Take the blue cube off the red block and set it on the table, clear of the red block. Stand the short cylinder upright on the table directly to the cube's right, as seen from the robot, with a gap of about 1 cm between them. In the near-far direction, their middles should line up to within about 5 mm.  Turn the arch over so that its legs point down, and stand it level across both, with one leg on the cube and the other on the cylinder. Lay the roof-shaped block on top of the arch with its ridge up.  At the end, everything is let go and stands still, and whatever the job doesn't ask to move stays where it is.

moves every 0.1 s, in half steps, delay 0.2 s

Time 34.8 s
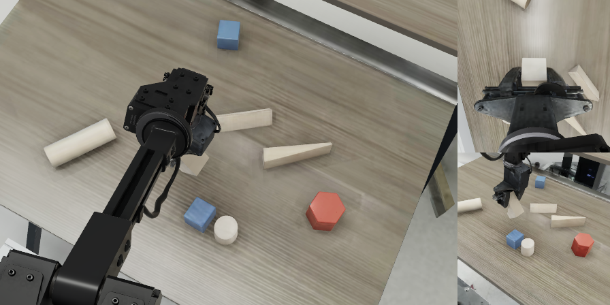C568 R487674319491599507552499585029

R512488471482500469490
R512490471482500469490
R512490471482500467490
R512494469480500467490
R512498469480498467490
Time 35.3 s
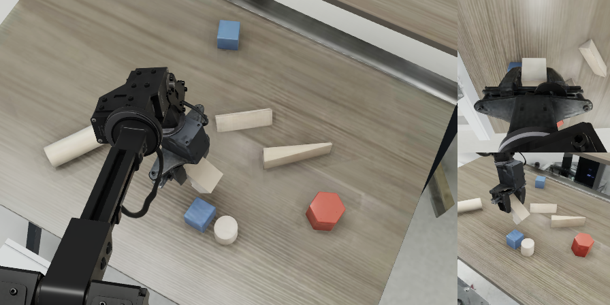C568 R491672312518598490552499586029

R514500470480498467490
R512498469480500467490
R512502471480500467490
R512506471480500467490
R509504481486500480490
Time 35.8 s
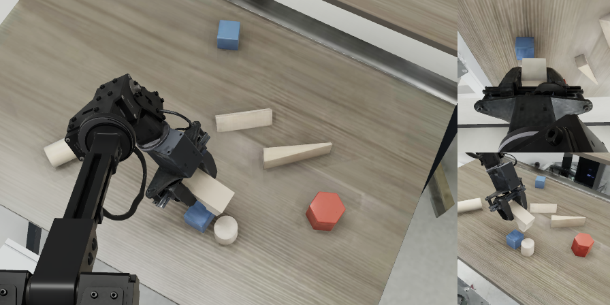C568 R494671305544587476551498586029

R506506489488500482490
R507508489487500478490
R506514487485500478490
R503508492492500487490
R502506498497500496490
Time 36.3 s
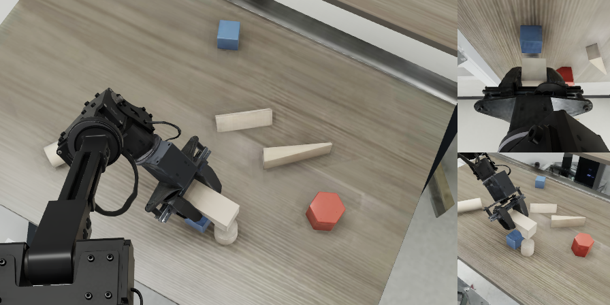C568 R495673301559574467551498586029

R502508500
R502512500
R502510500500500498490
R502504498
R502500500
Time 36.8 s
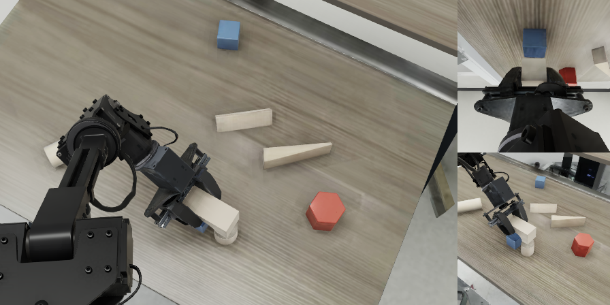C568 R495676300561570463551500586029

hold
R504498501
hold
hold
hold
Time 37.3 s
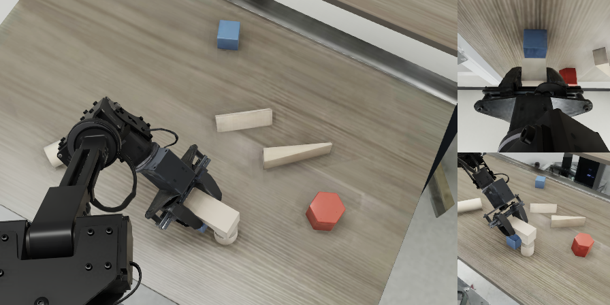C568 R496676300561570463551500586029

hold
R500506500
R498514500
R498516500
R500514500
R500508500
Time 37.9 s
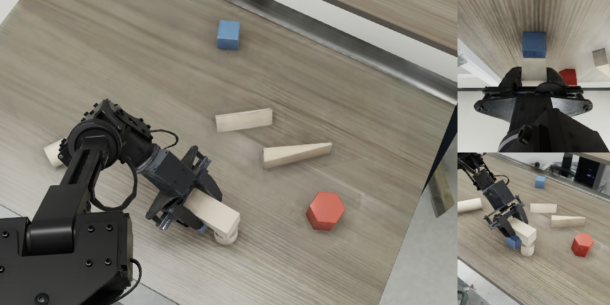C568 R496677300562570464551499586029

R500506500
R500504500500498500516
R500502500500498500516
R498500500500500500513
hold
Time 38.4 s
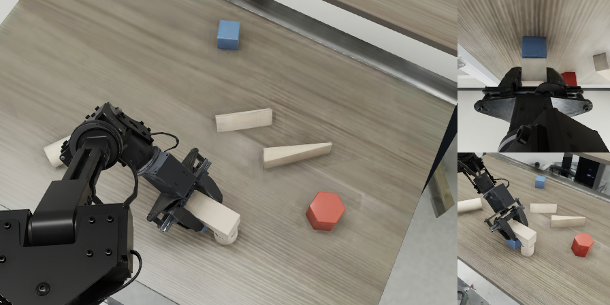C568 R496679300562570464551499586036

hold
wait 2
R498488502502500502509
R498478502500502502509
R498470502500502502505
R498466502
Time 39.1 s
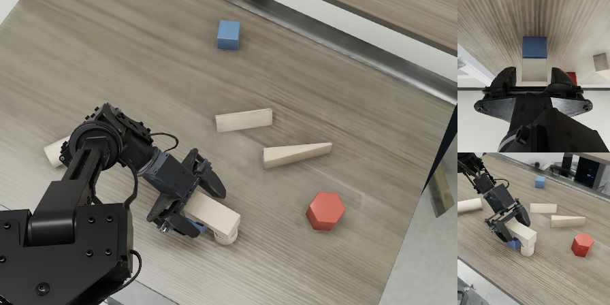C568 R496679300562570464550500586049

R500460502
R500460502
R506464517506492513500
R512468534509482523500
R516480544511482528500
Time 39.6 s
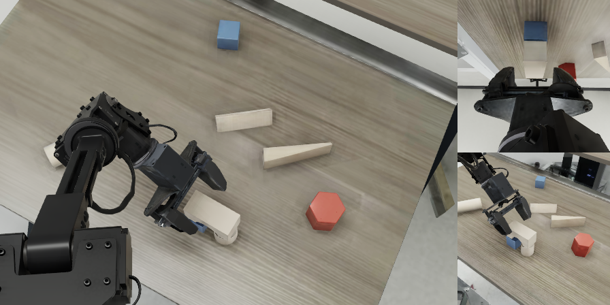C568 R496672301561571465548502587051

R520492549510484530500
R522500549508482529500
R522504551509482527500
R522506549507482527500
R522510549507482527500
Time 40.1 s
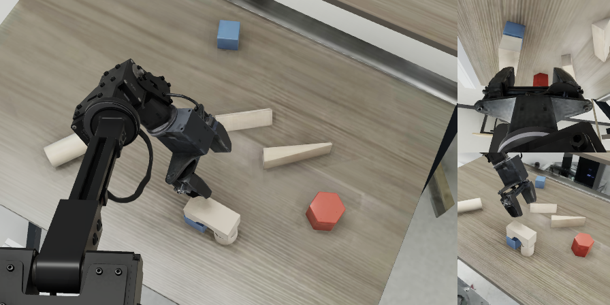C568 R499669312548585480529506595051

R524512549507482527500
R524512548507482527500
R524514548505482527500
R524514548504482529500
R524520548506482529500
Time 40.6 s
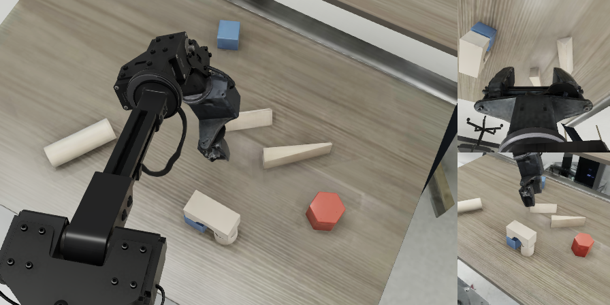C568 R502672324528596492508506599051

R525522542507484525500
R519516527504490515500
R516516518502492512500
R510518517504490515500
R512518518504492515500
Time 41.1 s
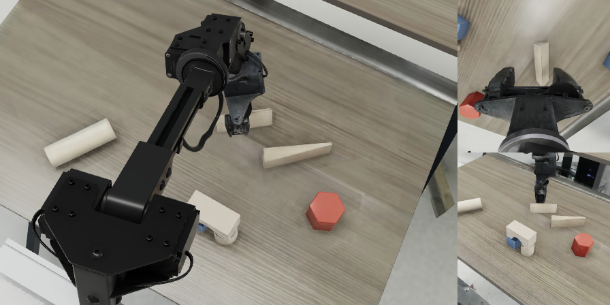C568 R506676334509600499492502600051

R510516513502494512500
R509510509501496506500
R506510503
R504512499
R502514498500500502500
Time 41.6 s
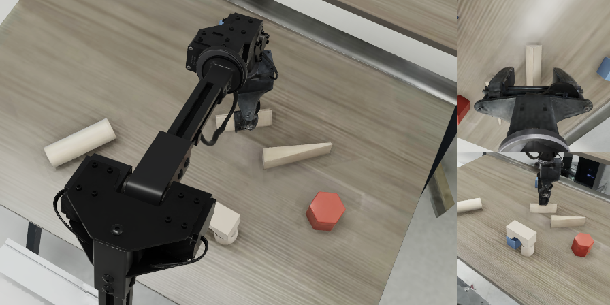C568 R507680337500600500485500599051

R502514496
R502510496
R504504499
R504502501
R504502499
